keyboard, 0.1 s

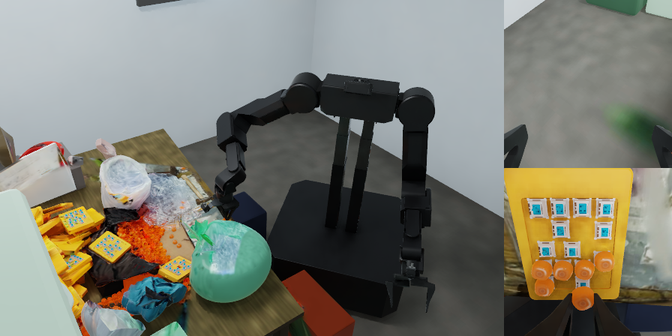R -102 1162 1354, -1 100 1, -55 -1 83, 16. L 493 1144 905, -18 55 -82, -94 15 31, 99. Base. Camera 1222, 0 56 83, 100 0 0

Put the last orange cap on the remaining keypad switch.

R> d1 f1 w2 x4
